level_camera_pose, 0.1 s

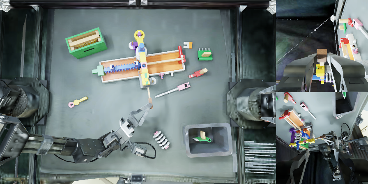R 294 387 -3, -68 73 0, -13 -12 -98, 53. L 34 571 -7, 78 1 62, -2 100 1, 17. Camera 717, 0 100 7, 100 0 0
R573597249432573500487488402053 L509643248578501562498600501017

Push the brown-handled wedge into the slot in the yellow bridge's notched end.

R573597249432573500487488402054 L508641249578500562500600500000
